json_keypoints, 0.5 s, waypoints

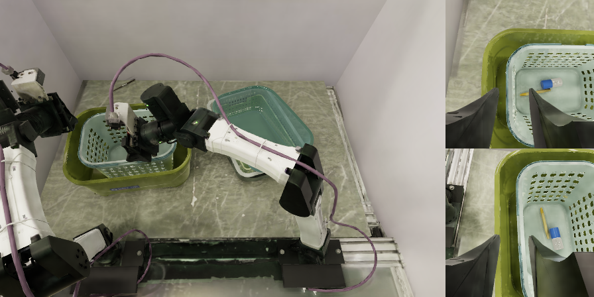R 220 221 266, -6 90 -43, 99 10 7, 33. L 306 400 285, 84 2 -54, 10 -99 12, 35. Camera -124 -3 853, 51 -4 -86, -1 -100 4
{"right": {"points": [226.5, 112.7, 317.3, 193.2, 218.3, 263.8, 246.3, 223.4, 267.5]}, "left": {"points": [205.0, 398.0, 349.8, 308.6, 373.2, 288.1, 303.1, 427.0, 281.3]}}

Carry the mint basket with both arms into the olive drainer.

{"right": {"points": [221.5, 101.0, 336.2, 188.9, 206.8, 282.6, 242.7, 211.6, 286.7]}, "left": {"points": [202.2, 394.8, 353.6, 303.3, 367.7, 288.8, 298.0, 421.4, 281.0]}}
